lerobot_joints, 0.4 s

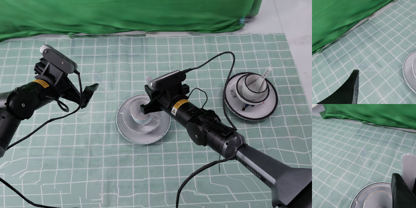R joints 36 91 -54 6 -10 0, 368 -17 198, 71 53 -47, 52 -84 -16, 14. L joints -13 76 -63 -23 32 43, 372 172 256, 69 -36 -62, -58 -80 -17, 98. Camera -12 -10 885, 43 -3 -90, -1 -100 2
{"right_j1.pos": 36.3, "right_j2.pos": 91.0, "right_j3.pos": -54.0, "right_j4.pos": 6.4, "right_j5.pos": -9.8, "right_j6.pos": 0.5, "right_grip.pos": 14, "left_j1.pos": -12.6, "left_j2.pos": 75.7, "left_j3.pos": -62.6, "left_j4.pos": -22.8, "left_j5.pos": 32.0, "left_j6.pos": 43.4, "left_grip.pos": 99}

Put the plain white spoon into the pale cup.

{"right_j1.pos": 39.4, "right_j2.pos": 93.6, "right_j3.pos": -52.4, "right_j4.pos": 7.5, "right_j5.pos": -23.3, "right_j6.pos": -1.4, "right_grip.pos": 0, "left_j1.pos": -12.2, "left_j2.pos": 76.4, "left_j3.pos": -62.1, "left_j4.pos": -23.5, "left_j5.pos": 32.2, "left_j6.pos": 44.2, "left_grip.pos": 100}
